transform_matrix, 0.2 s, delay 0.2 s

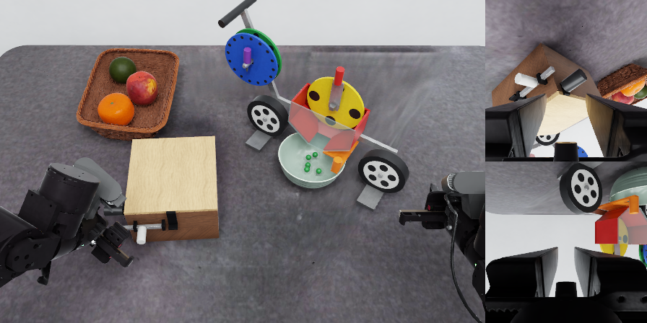R 275 -320 178, 91 0 -42, -1 100 -1, 18. L 245 215 131, 63 -11 -77, 54 77 33, 43. Camera -138 0 753, 63 -1 -78, 0 -100 1
right matrix: -0.416 -0.006 0.909 0.275 -0.010 1.000 0.002 -0.320 -0.909 -0.009 -0.416 0.178; gripper: 0.018
left matrix: -0.557 0.540 0.631 0.245 0.624 0.773 -0.112 0.215 -0.548 0.331 -0.768 0.131; gripper: 0.043

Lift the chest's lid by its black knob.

right matrix: -0.416 -0.006 0.909 0.276 -0.010 1.000 0.002 -0.320 -0.909 -0.009 -0.416 0.178; gripper: 0.019
left matrix: -0.029 0.812 0.584 0.260 0.963 0.179 -0.201 0.226 -0.268 0.556 -0.787 0.126; gripper: 0.044
